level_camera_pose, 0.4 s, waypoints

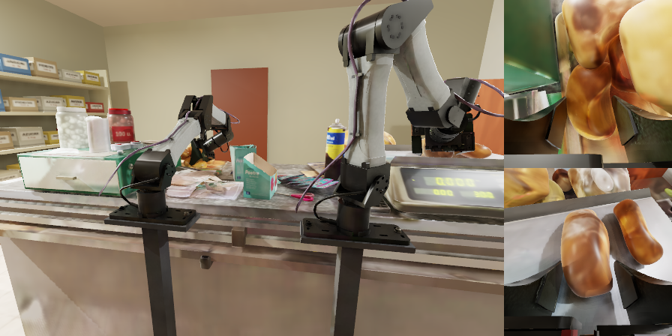R 552 104 684, 51 28 82, 86 -12 -50, 80. L -262 215 1053, -84 51 20, 34 19 92, 67. Camera 243, 0 22 97, 100 0 0
R638526421551528582586488450080 L434554513416551520534519592067

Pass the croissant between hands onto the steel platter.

R634510416550528582586487451080 L437553512417551521534519592060
